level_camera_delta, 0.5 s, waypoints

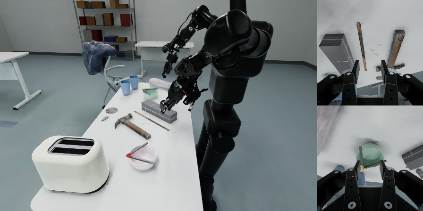R 40 403 1197, -41 91 -4, 10 0 -99, 42. L 37 422 728, -33 88 34, -72 0 -70, 41. Camera 572, 0 48 88, 100 0 0

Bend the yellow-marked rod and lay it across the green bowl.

R504494498500501500502 L501500500500500500501
